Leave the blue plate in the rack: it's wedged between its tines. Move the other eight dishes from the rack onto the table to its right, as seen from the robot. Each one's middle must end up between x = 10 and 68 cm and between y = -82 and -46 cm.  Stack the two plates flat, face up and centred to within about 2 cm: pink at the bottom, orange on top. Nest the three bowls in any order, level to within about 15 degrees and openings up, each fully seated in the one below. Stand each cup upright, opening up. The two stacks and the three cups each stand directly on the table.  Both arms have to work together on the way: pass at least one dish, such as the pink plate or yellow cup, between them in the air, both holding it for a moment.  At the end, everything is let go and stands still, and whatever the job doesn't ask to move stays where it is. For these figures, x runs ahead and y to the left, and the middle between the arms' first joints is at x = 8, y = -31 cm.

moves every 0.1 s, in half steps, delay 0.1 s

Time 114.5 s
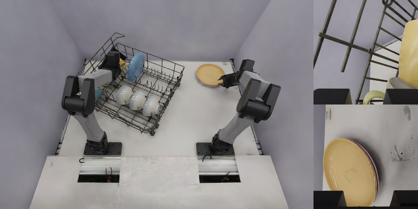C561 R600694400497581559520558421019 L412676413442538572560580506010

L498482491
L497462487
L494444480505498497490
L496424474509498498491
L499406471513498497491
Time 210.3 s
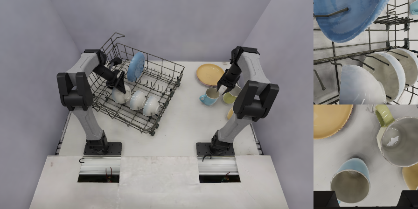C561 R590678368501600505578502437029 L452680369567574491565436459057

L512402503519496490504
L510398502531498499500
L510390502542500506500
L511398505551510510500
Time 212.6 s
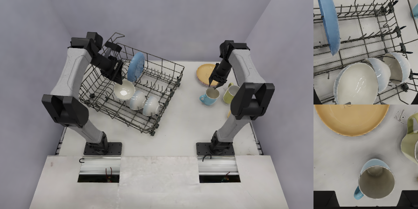C561 R577674375501599516587507451029 L452654369551583521572471437048

R441484542520492503500 L467482502509472512500
R427478547522488501500 L463478501511468513500
R437482541520490503500 L469480501512472511500
R435482538520490503500 L469478501512472509500
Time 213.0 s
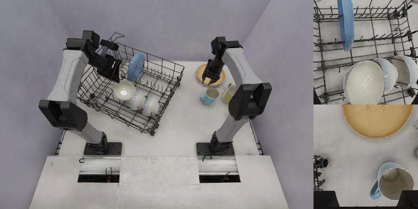C561 R567670379499597524591511459029 L448652370543585530581479445048

R434484536520488503500 L467478500512470509500
R423480537522486501500 L465476500512468509500
R433482533520488503500 L469478499510472509500
R433484531522488503500 L469476499513472507500
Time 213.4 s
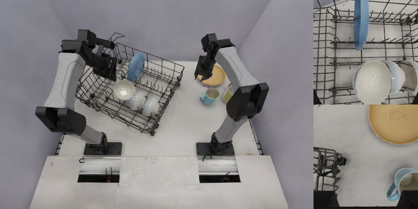C561 R556667383496594533594515470029 L444649370535585540588485454048

R431484529522488503500 L469474499513470507500
R421480529524486504500 L465472500517466508500
R430482527521488505500 L471476499513472505500
R428480526523488506500 L470474497513470505500
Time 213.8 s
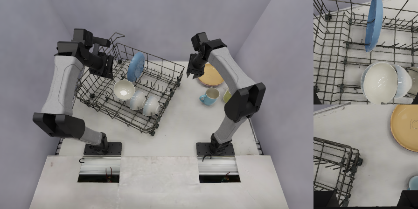C561 R545664384491591541597517482029 L440646370526584548593491465048

R427480524524488504500 L467474498514468503500
R417478521526486504500 L466470498516466504500
R428480518521488505500 L470474497516472504500
R426482517521488507500 L472474496516472502500
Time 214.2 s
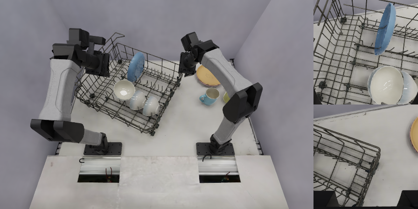C561 R533661385486586549598519494029 L437642370517581556597495477048

R425486515521488505500 L472474496516472502500
R415486513525484506500 L468472495516470502500
R423490511521486505500 L472476496514474501500
R422496506519486505500 L476480496512478501500
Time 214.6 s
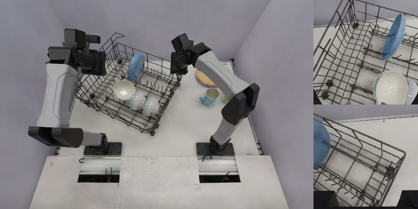C561 R522658384479581556598521506029 L434639369509577563599498488048

R423502502519486505500 L480484497510480500500
R416508499520484503500 L481486495508482500500
R426514499516486502500 L482488496508484500500
R428524493512486501500 L487490495506488499500
